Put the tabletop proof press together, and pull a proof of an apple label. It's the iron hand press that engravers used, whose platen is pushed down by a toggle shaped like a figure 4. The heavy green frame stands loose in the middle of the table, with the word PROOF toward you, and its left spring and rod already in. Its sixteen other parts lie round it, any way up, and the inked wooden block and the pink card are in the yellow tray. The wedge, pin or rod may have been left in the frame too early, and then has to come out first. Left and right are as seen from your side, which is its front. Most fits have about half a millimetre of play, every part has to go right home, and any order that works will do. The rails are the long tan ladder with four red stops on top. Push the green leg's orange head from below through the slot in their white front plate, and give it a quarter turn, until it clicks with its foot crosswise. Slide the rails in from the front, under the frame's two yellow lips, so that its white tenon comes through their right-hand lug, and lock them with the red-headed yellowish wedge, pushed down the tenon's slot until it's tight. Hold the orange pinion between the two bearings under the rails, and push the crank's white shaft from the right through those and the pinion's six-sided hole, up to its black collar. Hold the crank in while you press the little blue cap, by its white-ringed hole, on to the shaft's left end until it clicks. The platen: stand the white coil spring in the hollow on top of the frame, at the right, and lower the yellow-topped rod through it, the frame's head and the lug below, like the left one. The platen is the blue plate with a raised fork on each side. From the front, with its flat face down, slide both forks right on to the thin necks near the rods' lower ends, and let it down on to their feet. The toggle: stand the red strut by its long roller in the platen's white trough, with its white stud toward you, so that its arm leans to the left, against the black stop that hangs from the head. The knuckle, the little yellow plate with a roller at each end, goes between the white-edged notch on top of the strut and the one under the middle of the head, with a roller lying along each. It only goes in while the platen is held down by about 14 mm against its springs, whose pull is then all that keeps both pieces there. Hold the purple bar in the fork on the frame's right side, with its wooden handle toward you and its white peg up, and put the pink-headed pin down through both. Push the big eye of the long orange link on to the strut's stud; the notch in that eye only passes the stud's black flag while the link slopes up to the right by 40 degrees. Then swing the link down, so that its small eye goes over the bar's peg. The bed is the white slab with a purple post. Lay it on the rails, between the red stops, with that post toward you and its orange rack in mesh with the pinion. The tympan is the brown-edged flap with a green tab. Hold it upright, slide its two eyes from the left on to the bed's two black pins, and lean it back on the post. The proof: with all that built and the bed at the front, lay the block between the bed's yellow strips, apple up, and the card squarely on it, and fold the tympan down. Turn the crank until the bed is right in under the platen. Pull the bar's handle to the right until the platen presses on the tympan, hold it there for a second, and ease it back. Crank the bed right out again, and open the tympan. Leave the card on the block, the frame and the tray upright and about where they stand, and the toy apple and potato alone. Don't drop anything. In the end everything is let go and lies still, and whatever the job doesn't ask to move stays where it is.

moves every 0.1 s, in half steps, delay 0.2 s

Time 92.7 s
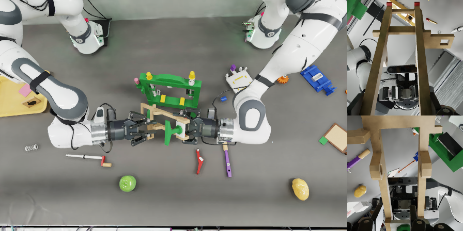C572 R475690307593531517506437578034e341643387 L487692309401506513493560421077e610633389

R497546508495500510500
R497542508497500510500
R495540510497500510500
R495540510497498508500
R495540510496498508500
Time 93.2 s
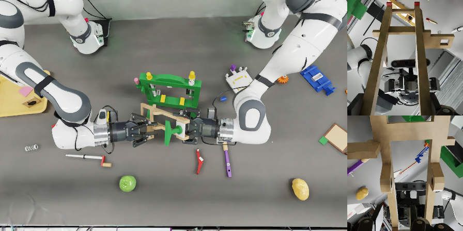C572 R475695307593531517507437578034e341645386 L487692309401506513493560421077e610633389

R495538510496498508500
R496532508497498510500
R495526510497498510500
R496522508497498510500
R496520508497498510500
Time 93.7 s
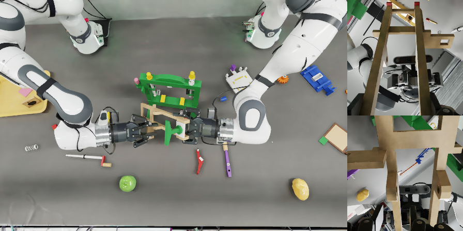C572 R475698307593531517506437578034e341646385 L487692309401506513493560421077e610633389

R496520508497498510500
R496516508497500508500
R496512506500500506500
R496506506
R496502504
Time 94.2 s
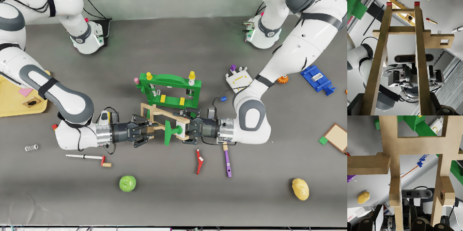C572 R475701308593533518507439579034e341646385 L487692309401506513493560421077e610633389

R496500502
R496498502
R496498502
R498498502
R498500502
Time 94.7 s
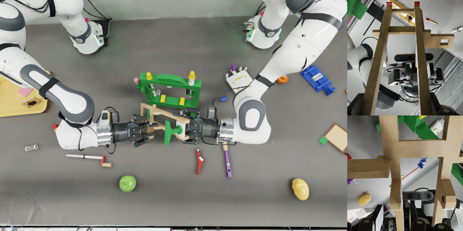C572 R475701308592534518508439579034e341646385 L487692309401506513493560421077e610633389

hold
hold
hold
hold
hold
